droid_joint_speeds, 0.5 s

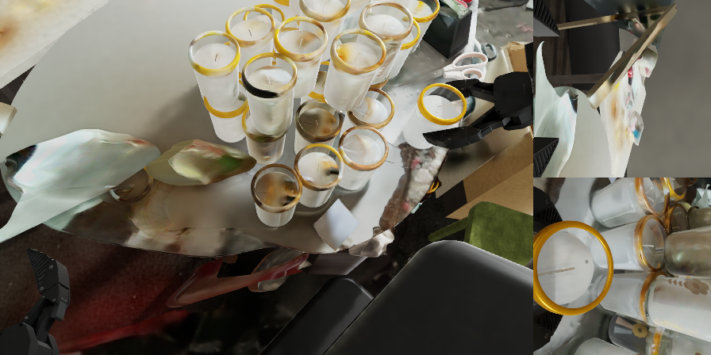R joints -52 -134 110 -120 -60 -29 32, 227 -461 57, 63 44 -64, 57 -82 0, 76. L joints 7 9 15 -157 13 70 -11, 479 237 173, 95 -15 -27, -16 -99 -1, 108. Camera 159 35 686, 29 -28 -92, -70 -72 0

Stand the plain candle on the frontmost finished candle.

[0.08, -0.19, -0.17, -0.13, -0.12, 0.06, 0.13, 0.44, 0.00, 0.00, 0.00, 0.00, 0.00, 0.00, 0.00, 0.00]
